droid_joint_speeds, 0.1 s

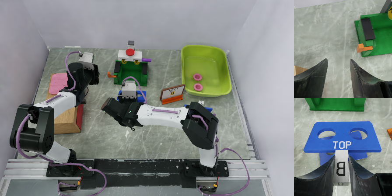R joints 68 111 79 -26 56 50, 285 46 128, 88 -5 -47, -4 -100 4, 22. L joints -9 87 44 23 2 1, 438 234 149, 92 -18 -35, -19 -98 0, 41. Camera -178 0 946, 51 -3 -86, -1 -100 4

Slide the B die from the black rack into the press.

[-0.04, 0.19, -0.26, 1.18, 0.18, -0.65, 1.00, 0.00, 0.00, 0.00, 0.00, 0.00, 0.00, 0.55]
